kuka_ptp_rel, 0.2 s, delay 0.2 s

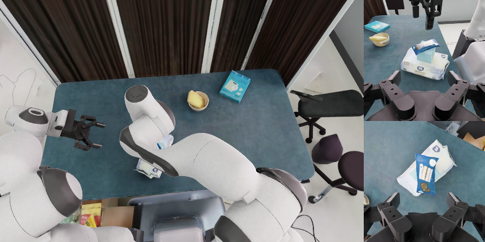R joints 14 0 26 -122 -3 124 148, 422 102 267, 5 -1 -100, -49 87 -3, 85. L joints 4 0 29 -132 -44 93 95, 413 307 259, 0 -82 -57, -100 0 0, 85. Camera 9 -22 1179, 46 -1 -89, 0 -100 1

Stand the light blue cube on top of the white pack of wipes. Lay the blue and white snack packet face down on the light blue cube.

R: PTP_REL {A1 -0.09, A2 0.05, A3 0.01, A4 0.01, A5 0.39, A6 -0.09, A7 -0.04}
L: PTP_REL {A1 0.00, A2 0.00, A3 0.00, A4 0.00, A5 -0.06, A6 0.00, A7 0.00}
